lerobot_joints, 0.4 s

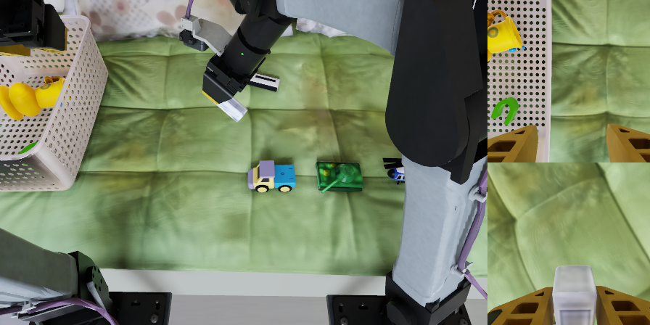R joints 31 114 97 -53 -23 -29, 357 61 134, 7 50 -86, 91 -40 -15, 23. L joints 18 85 93 -74 10 13, 319 303 255, 44 -5 -90, 4 -100 7, 41. Camera -76 1 547, 56 2 -83, 2 -100 -1
{"right_j1.pos": 31.1, "right_j2.pos": 113.6, "right_j3.pos": 97.5, "right_j4.pos": -53.5, "right_j5.pos": -23.1, "right_j6.pos": -28.7, "right_grip.pos": 25, "left_j1.pos": 17.7, "left_j2.pos": 84.6, "left_j3.pos": 93.0, "left_j4.pos": -74.2, "left_j5.pos": 10.0, "left_j6.pos": 12.8, "left_grip.pos": 45}

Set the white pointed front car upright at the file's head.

{"right_j1.pos": 42.8, "right_j2.pos": 118.3, "right_j3.pos": 97.3, "right_j4.pos": -60.2, "right_j5.pos": -9.9, "right_j6.pos": -34.5, "right_grip.pos": 20, "left_j1.pos": 17.7, "left_j2.pos": 84.5, "left_j3.pos": 94.0, "left_j4.pos": -77.1, "left_j5.pos": 9.9, "left_j6.pos": 13.7, "left_grip.pos": 45}
